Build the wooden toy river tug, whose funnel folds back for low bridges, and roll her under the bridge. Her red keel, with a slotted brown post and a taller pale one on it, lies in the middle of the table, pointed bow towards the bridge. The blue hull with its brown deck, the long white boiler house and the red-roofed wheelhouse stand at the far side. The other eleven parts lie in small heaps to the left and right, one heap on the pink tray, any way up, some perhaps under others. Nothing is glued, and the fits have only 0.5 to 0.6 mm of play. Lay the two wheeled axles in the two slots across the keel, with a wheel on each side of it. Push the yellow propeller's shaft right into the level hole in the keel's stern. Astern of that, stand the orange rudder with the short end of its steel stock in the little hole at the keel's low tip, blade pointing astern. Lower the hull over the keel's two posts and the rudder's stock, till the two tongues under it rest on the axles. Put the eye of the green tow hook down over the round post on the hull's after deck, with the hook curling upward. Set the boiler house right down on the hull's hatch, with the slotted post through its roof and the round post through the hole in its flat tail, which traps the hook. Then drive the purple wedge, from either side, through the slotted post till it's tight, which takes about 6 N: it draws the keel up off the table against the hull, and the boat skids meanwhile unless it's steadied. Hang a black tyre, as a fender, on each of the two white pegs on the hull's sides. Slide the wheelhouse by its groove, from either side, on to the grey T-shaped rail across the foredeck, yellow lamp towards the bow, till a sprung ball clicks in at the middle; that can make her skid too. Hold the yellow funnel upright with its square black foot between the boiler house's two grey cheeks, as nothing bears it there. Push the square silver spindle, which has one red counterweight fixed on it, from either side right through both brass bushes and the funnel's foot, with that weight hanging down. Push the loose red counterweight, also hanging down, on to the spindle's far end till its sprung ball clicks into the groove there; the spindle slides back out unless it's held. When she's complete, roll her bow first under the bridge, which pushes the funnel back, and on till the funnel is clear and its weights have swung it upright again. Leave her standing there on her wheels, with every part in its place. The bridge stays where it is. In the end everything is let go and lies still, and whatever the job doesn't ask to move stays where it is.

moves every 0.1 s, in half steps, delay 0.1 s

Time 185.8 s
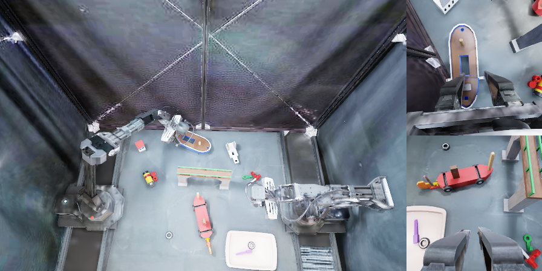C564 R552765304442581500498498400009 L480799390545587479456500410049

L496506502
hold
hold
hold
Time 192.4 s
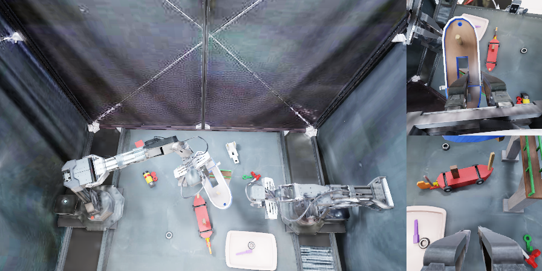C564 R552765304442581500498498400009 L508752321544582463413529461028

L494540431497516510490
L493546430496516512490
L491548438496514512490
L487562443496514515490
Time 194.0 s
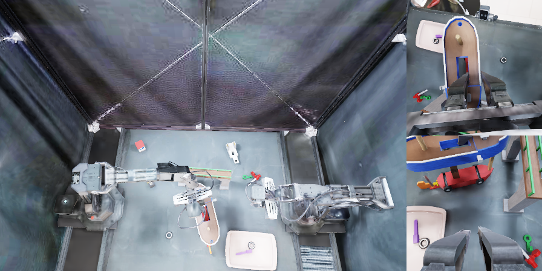C564 R552765304442581500498498400009 L501776295516586452402506479028

L487546503497498513490
L489546501497498513490
L487546503497500513490
L490540502497500513490
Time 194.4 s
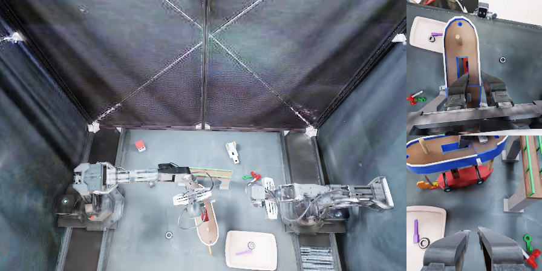C564 R552765304442581500498498400009 L500779295513586451402503479028

L490534502497500510490
L492530504498500509490
L495528503498498509490
L493528502498498509490
L493528502497500507490
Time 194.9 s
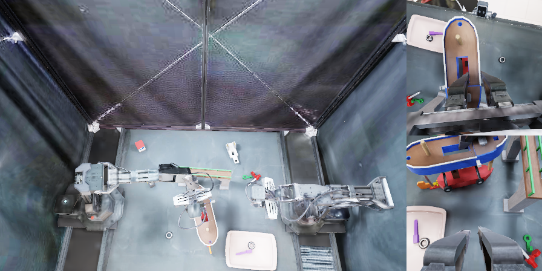C564 R552765304442581500498498400009 L500781295512586451402501479028

L495522503
L496514502
L497506503
L499502504
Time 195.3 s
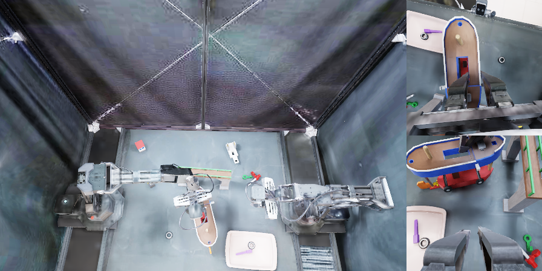C564 R552765304442581500498498400009 L499783295509586450402498479028

hold
hold
hold
hold
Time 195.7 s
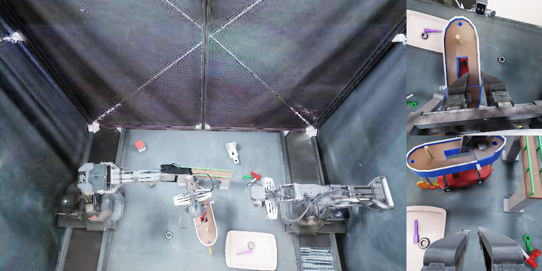C564 R552765304442581500498498400009 L499784295509586450402498479028

hold
L500500503503500500490
L501500506
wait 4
L499502502
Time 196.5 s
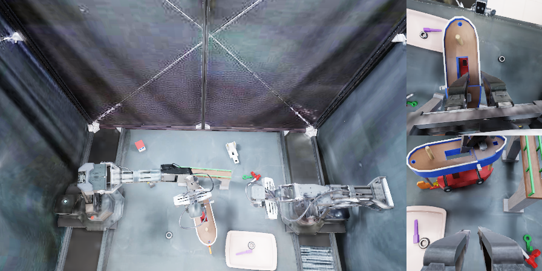C564 R552765304442581500498498400009 L499784296509586450402498479028

L500510500
L500512500
L500512500
L498514499
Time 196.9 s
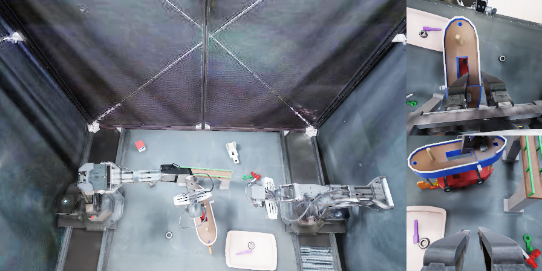C564 R552765304442581500498498400009 L499785296509587451402498479028

L498516499
L500512500
L498510499
L500506500
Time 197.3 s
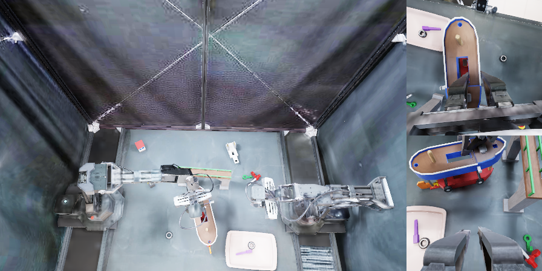C564 R552765304442581500498498400009 L499786296510586451402499479028

L498506499
L498506499
L498506499
L498504499
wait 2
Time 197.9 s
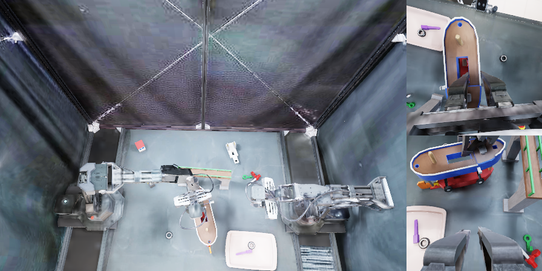C564 R552765304442581500498498400009 L499787296509587451402498479028

hold
L498508499
L500514500
L500522500
L503522500
L503514500
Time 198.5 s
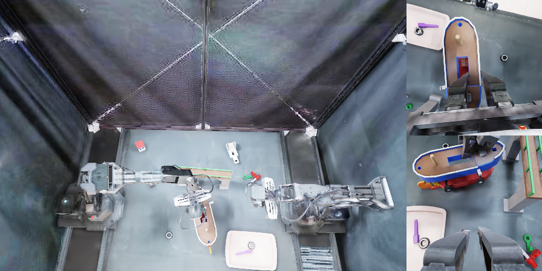C564 R552765304442581500498498400009 L499790296509587451402498479028

L503512500
L503512500
L503510500
L503508500
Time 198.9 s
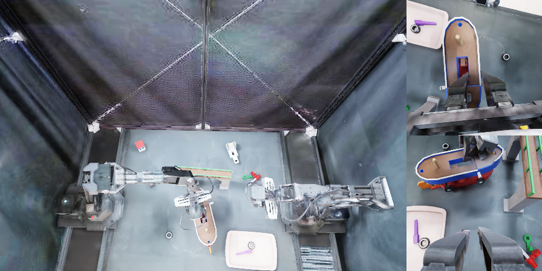C564 R552765304442581500498498400009 L499793296508587451402498479028

L501508498
L501510498
L503512500
L501508498
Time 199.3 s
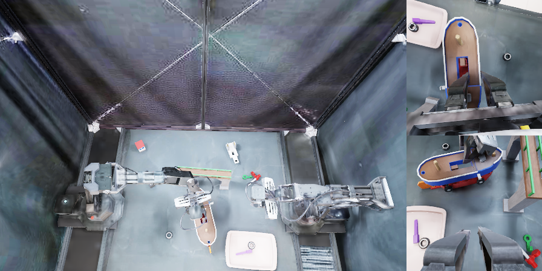C564 R552765304442581500498498400009 L499795296509587451402498479028

hold
hold
hold
L504498498
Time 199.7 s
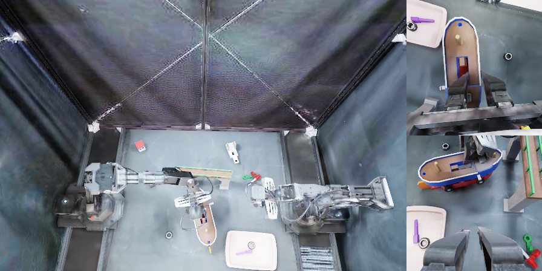C564 R552765304442581500498498400009 L499796296509587451402498479028

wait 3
L503496500
L501506498
L502512501
L499520502498498499490
L496522502
L496520502
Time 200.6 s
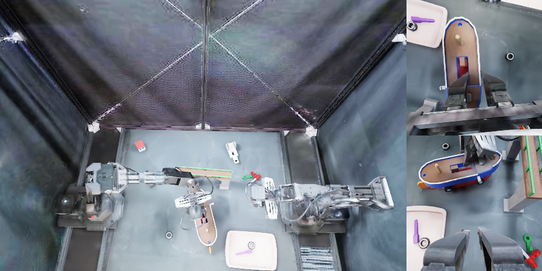C564 R552765304442581500498498400009 L499798296510586451402499479028

L496516502
L497516500
L496518502
L497520503
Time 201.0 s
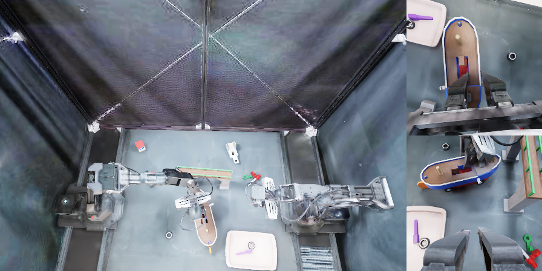C564 R552765304442581500498498400009 L499800296510586450402499478028

L496520502
L496520502
L496514502
L496508502
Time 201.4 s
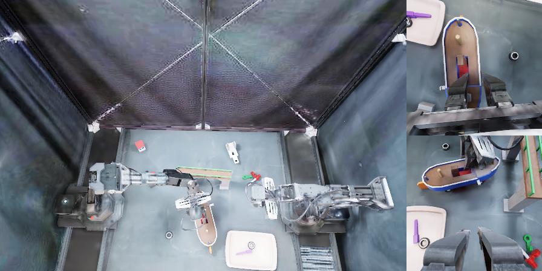C564 R552765304442581500498498400009 L499803296510586450402499478028

L496504502
L496504502
L496504502
L496504502
L497502503
L496502502
L496502502
hold
L497502503
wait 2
L497502500500500500514
L497502500500500500514
L499500502501500498512
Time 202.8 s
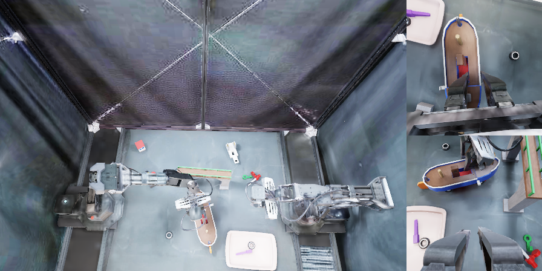C564 R552765304442581500498498400009 L499804296510586450403499478034

hold
L502496501
L503496500
L503496500
L502490504
L499482507
L499472514
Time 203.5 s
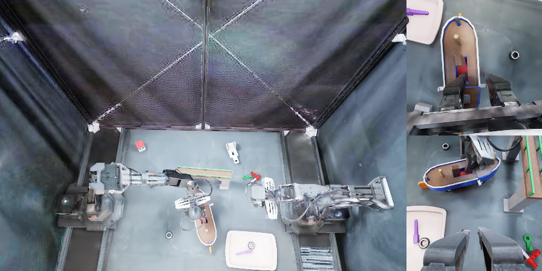C564 R552765304442581500498498400009 L498804296510586451402499478041

L499464520
L499460520
L504456521
L507466513
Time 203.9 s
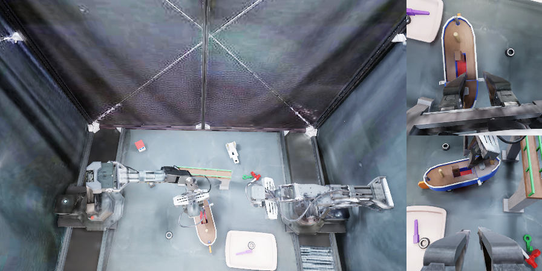C564 R552765304442581500498498400009 L497800299509587451402498479041

L509476508
L510484500
L508486499
L510486498
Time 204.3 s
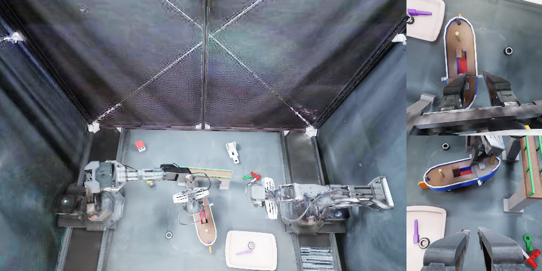C564 R552765304442581500498498400009 L497798301509587451402498478041

L510486498
L507490498
L503494497
L503498497
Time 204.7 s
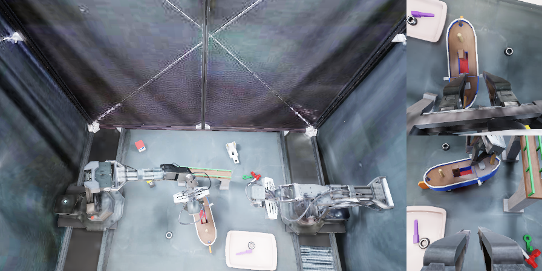C564 R552765304442581500498498400009 L497797301510586451402499478041

hold
hold
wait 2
R506506515503506497500 L516476505504498495500
R510514532505512491500 L534452512507496488500
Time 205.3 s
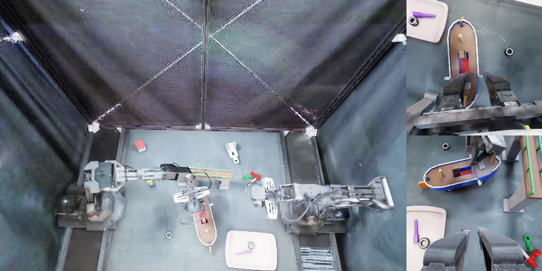C564 R552765304442581500498499400009 L498796301511586451403500477041

R510512532505512491500 L531454510507496488500
R512516536503514490500 L537454512510492488500
R514516540504516488500 L546450516513486487500
R514514537504516488500 L541454513512488489500
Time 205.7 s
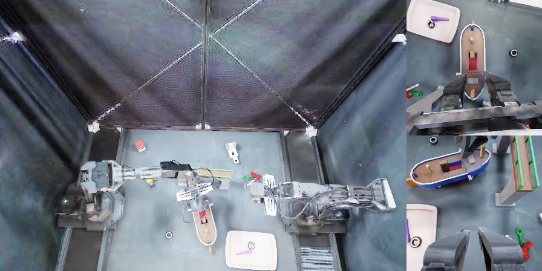C564 R554767310446584506491501400009 L504788304519588455404507472041

R516516541504518488500 L546454516515484491500
R518516548504522485500 L553454520518478491500
R521516553503524484535 L558460521518472491500
R521514553503524484535 L555466521516470493500
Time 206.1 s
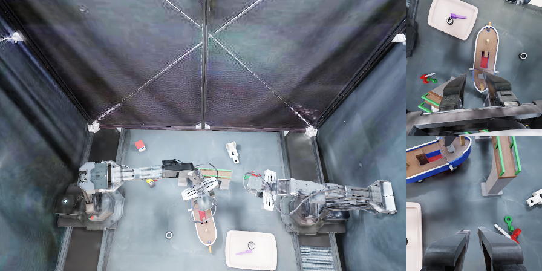C564 R557770316453587513482504402009 L511780307527589464408513462041

R517510549501526486521 L553476520515470494500
R512510548499526486500 L552484521515468494500
R511512547496524486500 L550492517514468496500
R512514546496524486500 L550494517512468494500
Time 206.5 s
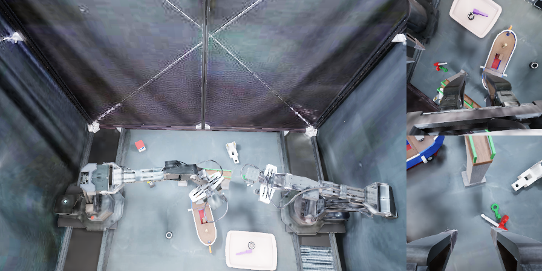C564 R561774326466592519467507406044 L520773312538590480421520443041

R507518542493524487500 L547498515511468493500
R501520540493524487500 L547498515511468493500
R495528537490524487500 L547500512509468492500
R491534537489524488500 L547502512510468490500
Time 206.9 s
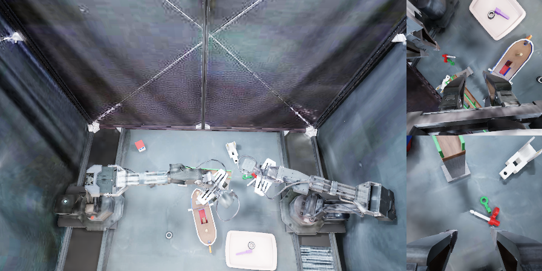C564 R562779333478596519454507411044 L527771315543590493436525427041

R488540534488524490500 L545504508509470489500
R484544533486522491500 L545506505507470488500
R482548532486522491500 L543508504506468487500
R484550533487524494500 L543510501506468487500
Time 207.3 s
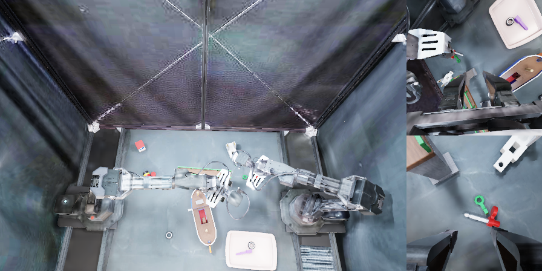C564 R561786338487598514444505417044 L533771317548588504453530417041

R484554533487524494500 L541516500506470487500
R485558531487522494500 L539522496506470487500
R486558527487522494500 L535538492506472487500
R487556526487522494500 L530550491504472488500
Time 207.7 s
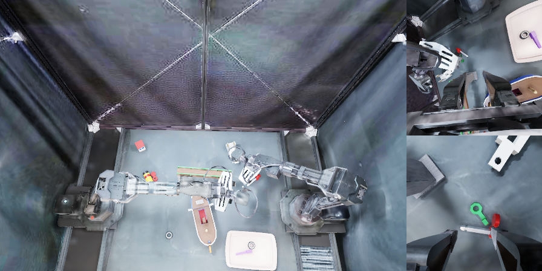C564 R559800343496600504433500426044 L539773318552583517478533408041

R491532518493514497500 L519566492505478494500
R494508511499508502500 L508574491506486499500
R496494505 L499574494506490505500
R495490503 L498552496505496504500
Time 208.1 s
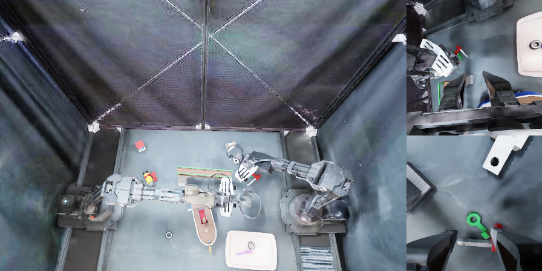C564 R558806346499600499427499431044 L542781317553581525493533406041

R497490503 L495546496506500505500
R497490503 L493544497506500505500
R500492503 L494542495505502507500
R500494503 L494538495503502505500
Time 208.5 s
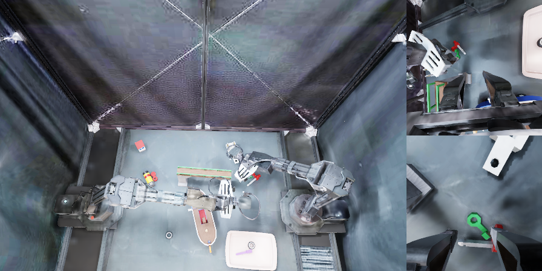C564 R557806346498600500427498432044 L541789317549582528496534406041

R499496502 L494534495503502505500
L494532495503502505500
L495530496505502504500
L493532497505502504500
